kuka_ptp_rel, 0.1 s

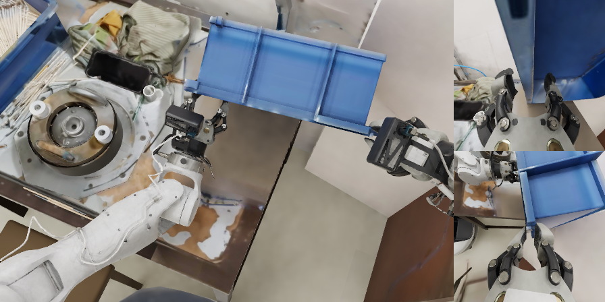R joints 1 -40 13 -83 -36 -52 19, 543 -112 329, 29 78 -56, 91 -5 41, 15. L joints -117 72 132 -70 53 32 34, 594 200 185, 96 4 28, 5 -100 -3, 58. Camera 180 -4 996, 34 14 -93, 38 -92 0

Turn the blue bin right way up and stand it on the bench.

R: GRIP(0.0)
L: PTP_REL {A1 -0.55, A2 1.46, A3 -0.44, A4 1.76, A5 -0.02, A6 0.79, A7 1.31}
L: GRIP(55.8)
